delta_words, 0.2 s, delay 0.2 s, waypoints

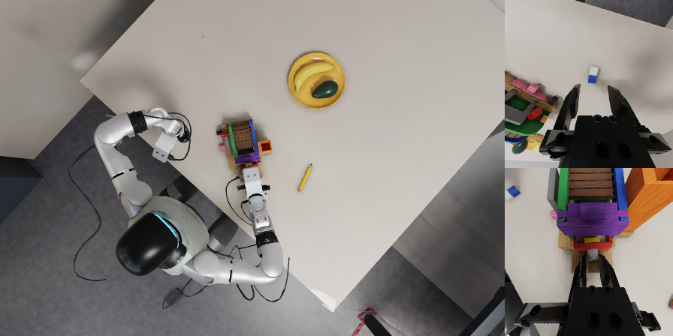R -6 1286 34, -14 70 70, 98 0 19, 18. L -243 1273 166, -1 100 0, -83 -1 56, 46. Camera 1327, 0 100 4, 100 0 0

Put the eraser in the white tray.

R left 2 up 2 away 14 tipaway 0 close 18 L near 1 close 1
